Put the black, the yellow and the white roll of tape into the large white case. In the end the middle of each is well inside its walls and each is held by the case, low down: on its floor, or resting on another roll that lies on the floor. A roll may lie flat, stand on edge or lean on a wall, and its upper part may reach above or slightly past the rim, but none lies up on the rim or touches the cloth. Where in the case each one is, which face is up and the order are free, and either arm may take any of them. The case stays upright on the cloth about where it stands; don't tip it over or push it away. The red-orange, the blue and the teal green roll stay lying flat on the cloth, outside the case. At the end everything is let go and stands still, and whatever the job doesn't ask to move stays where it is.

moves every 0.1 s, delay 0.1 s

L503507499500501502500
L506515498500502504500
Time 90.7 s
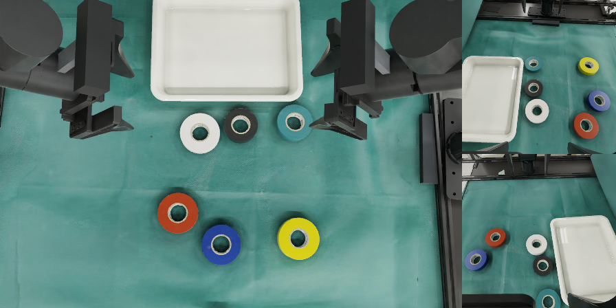C580 R537646292423563504510506599074 L471647290572569495499494400074

L513532496501504509500
L517549494501505514500
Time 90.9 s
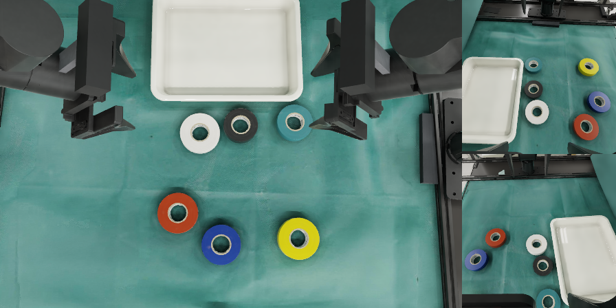C580 R537646292423563504510506599074 L472647290572569495499494400074

L521566491502508519478
L523574488502510521478
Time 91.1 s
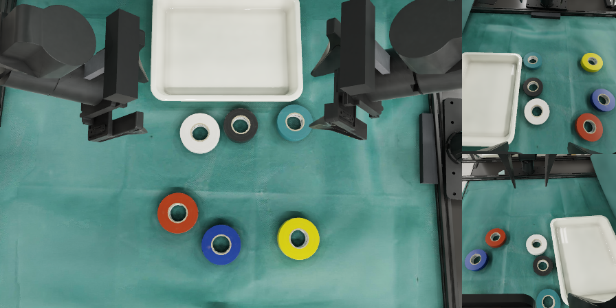C580 R537646292423563504510506599074 L476654289567574494498494400067

L522575487502511521486
L521570487502511520500
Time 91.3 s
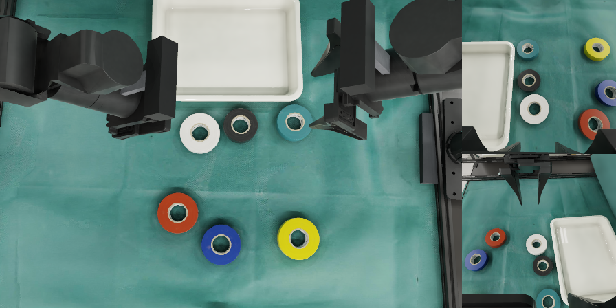C580 R537646292423563504510506599074 L480670288555583492494494400052

L518551489501510514495
L516537491501508510500
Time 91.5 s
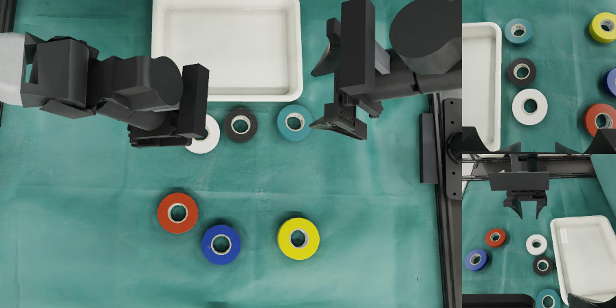C580 R537646292423563504510506599074 L482677287548587491491494401045

L509521493500506506500
L505512494500505503500
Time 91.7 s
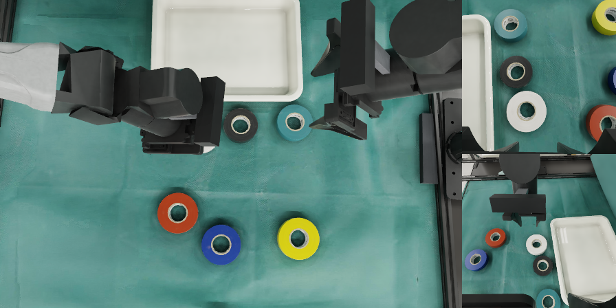C580 R537646292423563504510506599074 L485682286544589490489494401047

L501507495500504502500
L501507495500503502500
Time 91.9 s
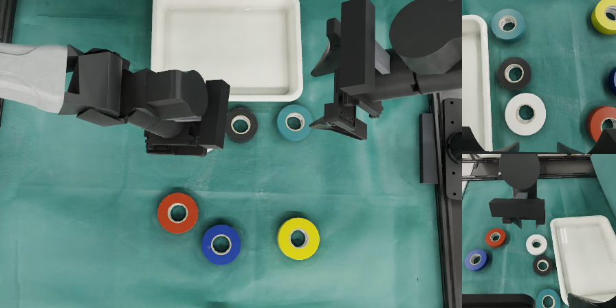C580 R537646292423563504510506599074 L485683286543590489488494401047

L500507495500503502500
L500508495500503502500
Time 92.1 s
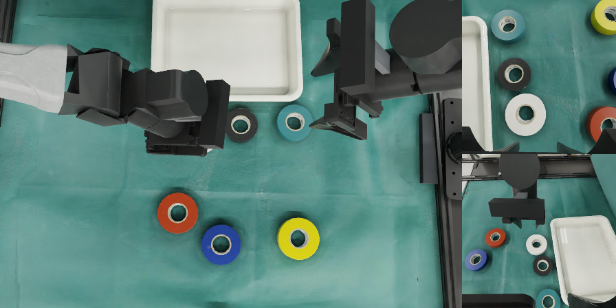C580 R537646292423563504510506599074 L485682286543590489487494401047

L499508496500502503500
L499506498
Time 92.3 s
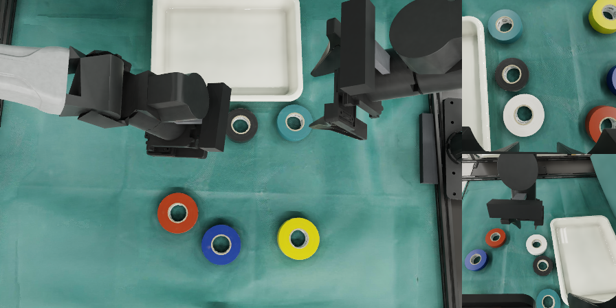C580 R537646292423563504510506599074 L485683285542590489486494401047

L500503500
hold
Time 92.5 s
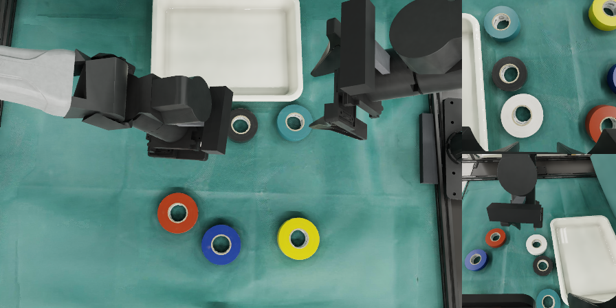C580 R537646292423563504510506599074 L485684285541590488485494401047

hold
hold
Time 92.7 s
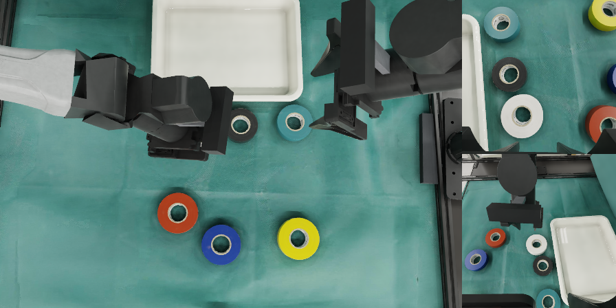C580 R537646292423563504510506599074 L486684285541590488485494401047

hold
hold
R501506493501497498500 L507507500500500499500
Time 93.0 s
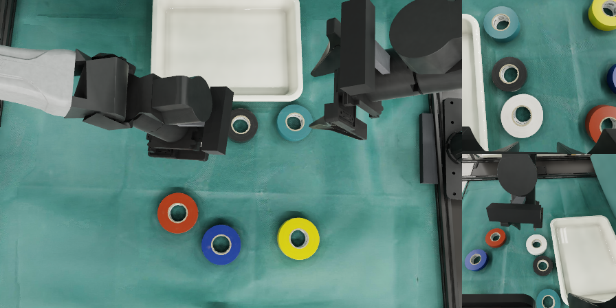C580 R537646292423563504510506599074 L486684285541590488485494401047

R502513487501494497500 L515514500500500497500
R504527474503487493500 L519522500
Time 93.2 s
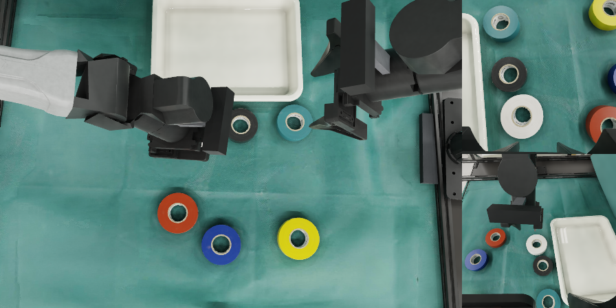C580 R537646292423563504510506599074 L487685285542590488485494401047

R506542462504481490500 L517527500
R510560452505476485485 L510529500500500502500
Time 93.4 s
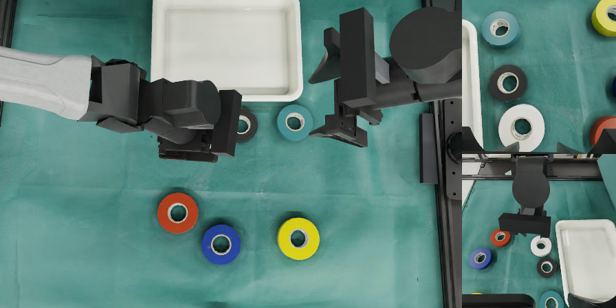C580 R537647288422563500503504600074 L490689285543589488485494401047

R512571448506474481485 L505528500500500503500
R513575445506472480484 L501523500500500504500
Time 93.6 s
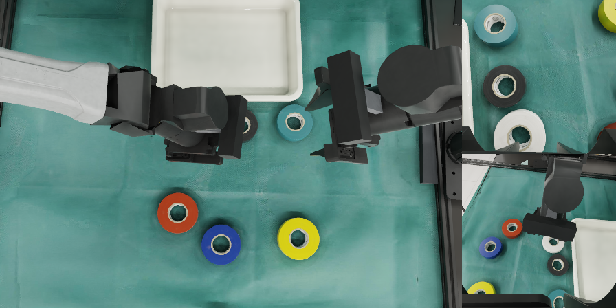C580 R538653280426567492491502600059 L492694285541590488485494401047

R514576445507471480491 L499519500500500504500
R516572447507471481495 L498515500
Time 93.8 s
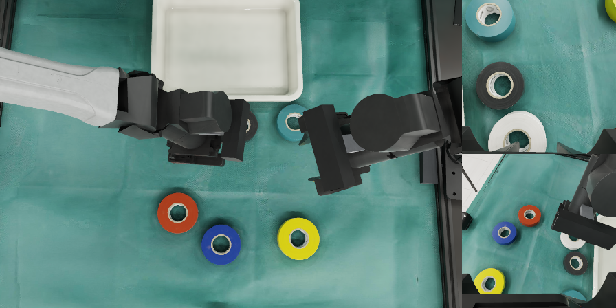C580 R538663271434573484476500597046 L491698285539591488485494401047

R517570449506472481505 L499511500500500502500
R517560460505477484500 L500505500
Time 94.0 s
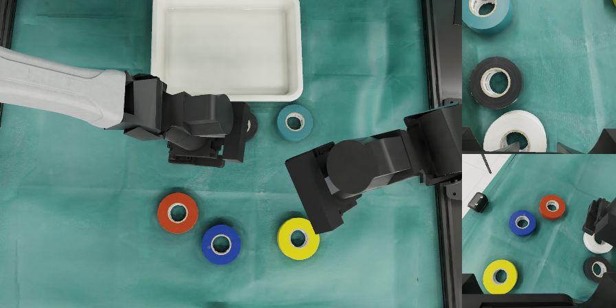C580 R539672263442578477462499593047 L491701285537592488486493401047

R516550469504481486500 L500504500
R515535484503488490500
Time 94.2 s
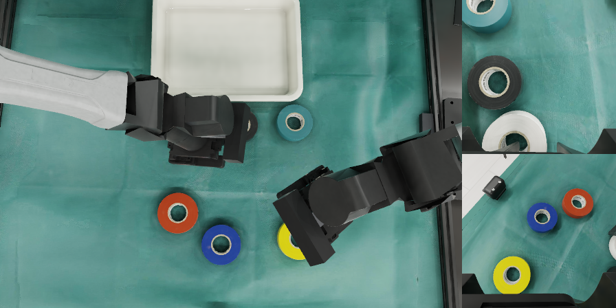C580 R540679256450582473451500587047 L491702285536593488486493401047

R512524492502493493500
R510517497501496495500
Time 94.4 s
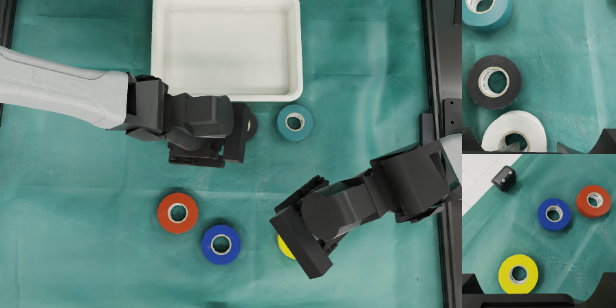C580 R541682254454584471447500585047 L491702285536593488486493401047

R510517498501497494500
R511517498501497494500
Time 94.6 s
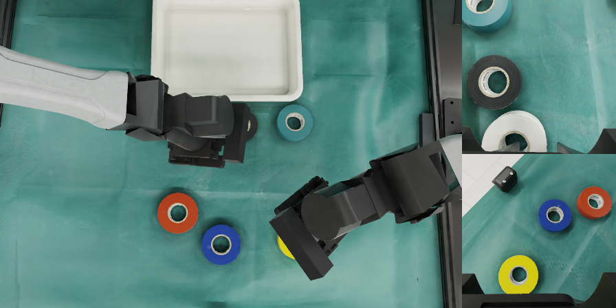C580 R541682254454584471446500584047 L491702285536593488486493401047

R510517498501497494500
R510515499501498495500
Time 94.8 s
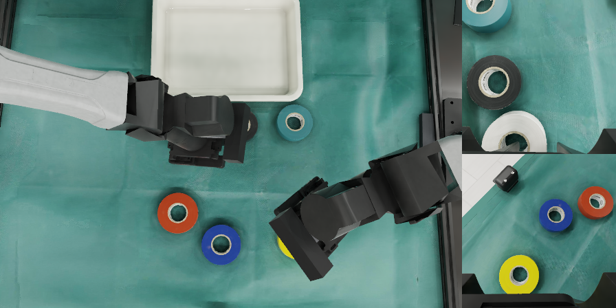C580 R541682254455584470446500584047 L491702285536593488486493401047

R508512500501498496500
R505507500
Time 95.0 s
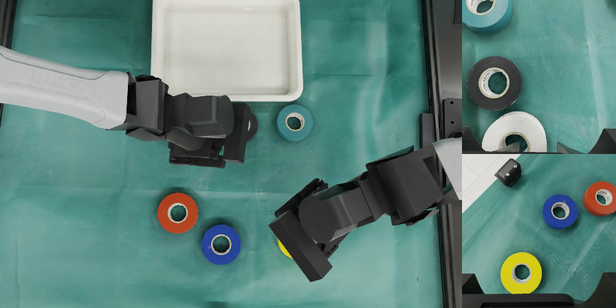C580 R542685254458586470445502583047 L491702285536592488486493401047

R502503500
hold
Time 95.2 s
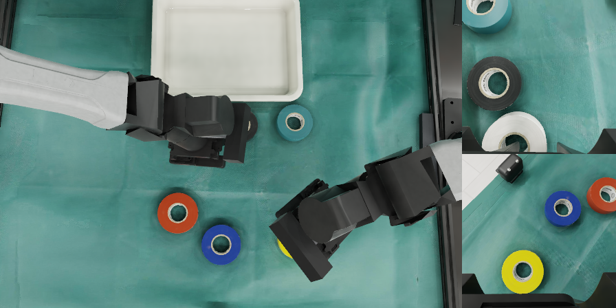C580 R543685254459586470444502583047 L491702285536592488486493401047

hold
hold
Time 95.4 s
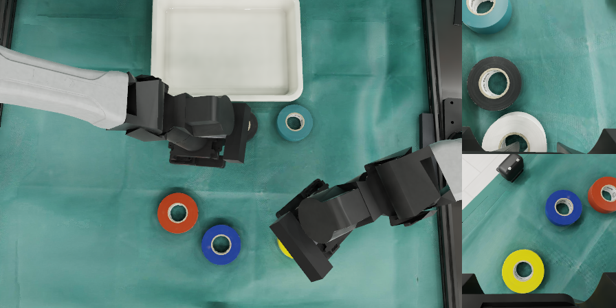C580 R543686254459586470444502583047 L491702285537592488486493401047

hold
R494507497 L499500500500500500460
R488514493500501501500 L499500500500500500460
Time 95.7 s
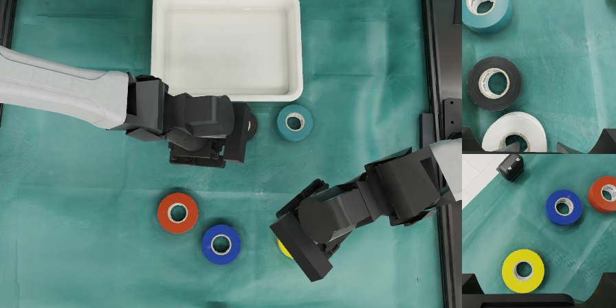C580 R543686253459586470444502583047 L491702285537592488486493401039

R486523491 L499500500500500500469
R487526491 L498500500500500500478
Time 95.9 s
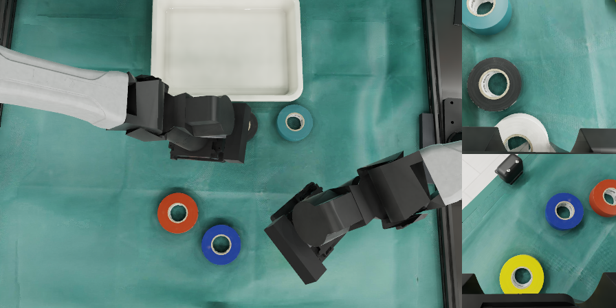C580 R541689252458586469443502582047 L491702285537592488485493401023

R493527496502501497500 L499492500500500498478
R499527500503502495500 L499484500500500496478
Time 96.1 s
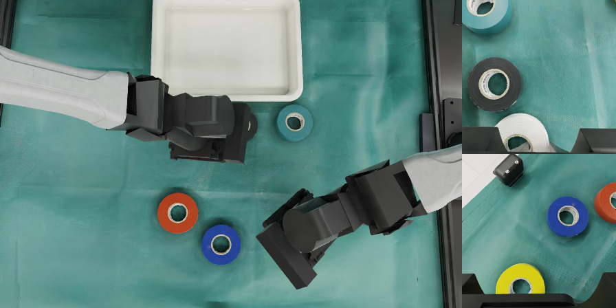C580 R538693250459586469442502582047 L491702285537592488485493401023

R502523503503502494500 L499465500500499492490
R502519503503502495500 L499445500500498488490
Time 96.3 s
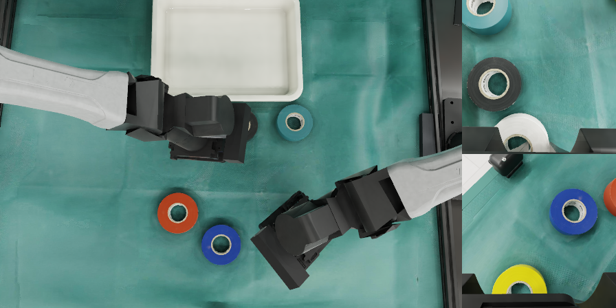C580 R539698250462588470442503582047 L491701285537592488485493401023

R502514503503502496500 L501433516500495489490
R501510503502502497500 L501432532500492493490
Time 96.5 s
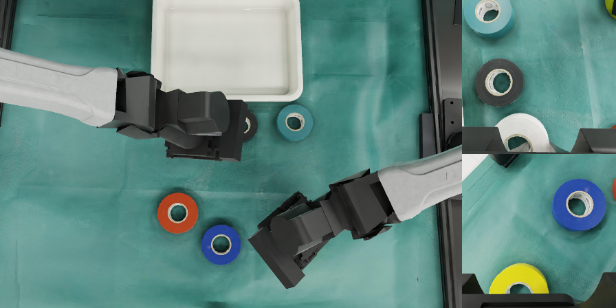C580 R540702250465589472442504582047 L490695285540591488485494401023

R499504502 L503452555500489495490
R498501502 L507466574501487494490
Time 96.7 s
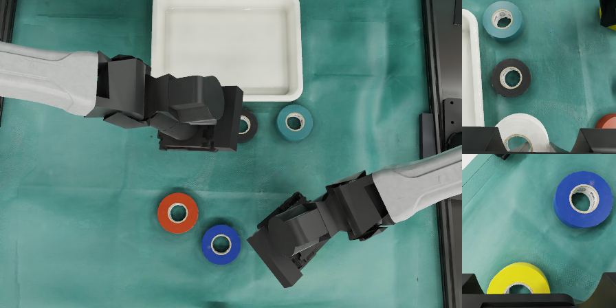C580 R540703251467590472442504582047 L489688289540591489489493401023

R497499501 L503476581502488496490
R497499501 L501481580502490497490
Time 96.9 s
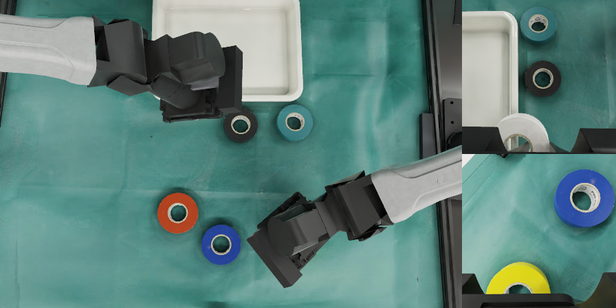C580 R541704251467590472442504582047 L490685301542591493498493400023

R497499501 L503495576502492498490
R497499501 L500509574501492500490
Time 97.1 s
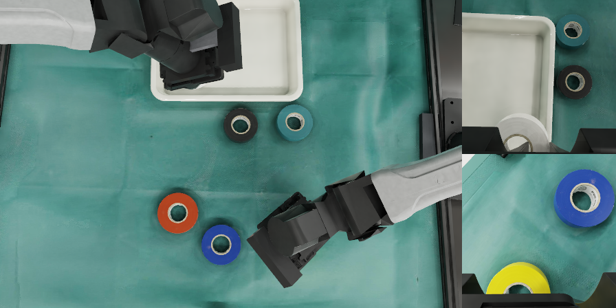C580 R541704251467590472442504582047 L490683315544590497505494400023

R497499501 L499526557500495503490
R497498501 L500535542499497503490
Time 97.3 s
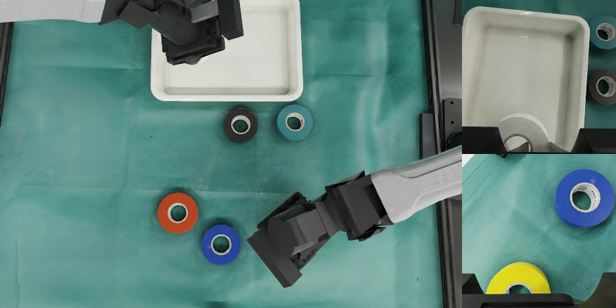C580 R541704251467590472443504582047 L490686326542591499511494401023

R497498501 L503531523
R497498501 L505523511500501500490
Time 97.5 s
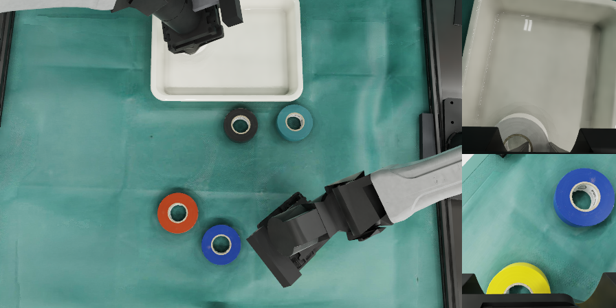C580 R541704251467590473443504582047 L489696333539592499514493401023

R497498501 L503514505500501500490
R497498501 L499513503
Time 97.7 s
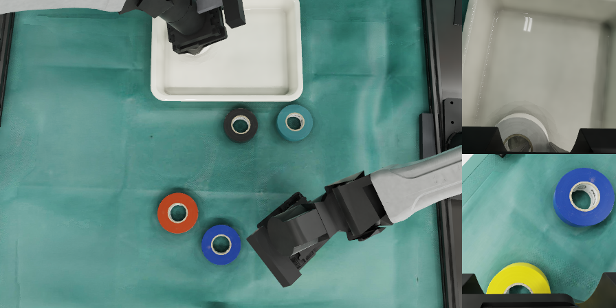C580 R541704251467590473443505582047 L491697334540592499513493401023

R497498500 L498509502
R497498500 L496505502
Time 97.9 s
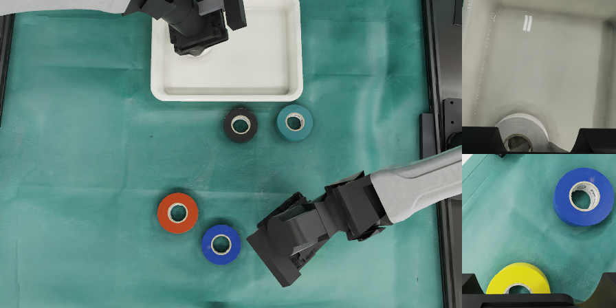C580 R541704251467591473444504582047 L491699334539592499513493401023

R498497500 L496503502
R498498500 L496503502
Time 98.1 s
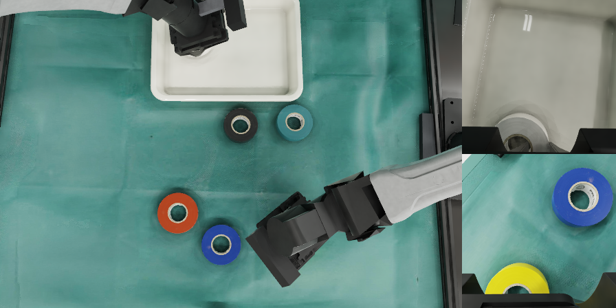C580 R540704251467591473444504583047 L491699334539592499512493401023

R499498500 L496503502
R499498499 L496503502
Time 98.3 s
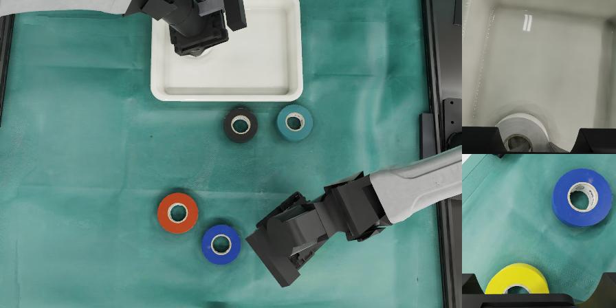C580 R540704251467591473444504583047 L491699334539592499512493401023

R499498499 L497502501
L498501501
